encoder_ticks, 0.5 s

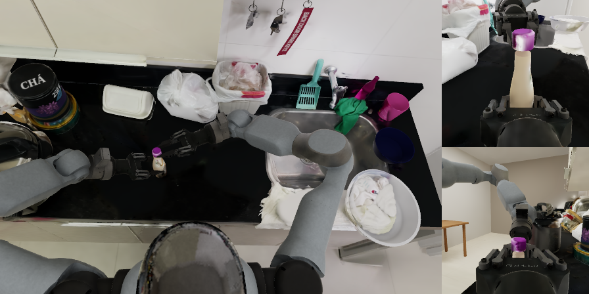R joints -157 -63 87 75 96 31 -64, 421 98 398, -34 94 -3, 94 34 0, 28. L joints 137 22 -65 -108 -69 -9 29, 420 101 284, 22 -84 -50, -97 -25 -1, 44. Camera -7 3 1296, 44 -11 -89, -6 -99 10
263,1333,3036,2907,3139,2404,1316,28,3603,2299,1313,817,1269,1941,2375,44

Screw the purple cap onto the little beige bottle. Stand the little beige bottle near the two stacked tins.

248,1327,3031,2896,3132,2415,1317,0,3603,2300,1313,817,1269,1941,2375,0
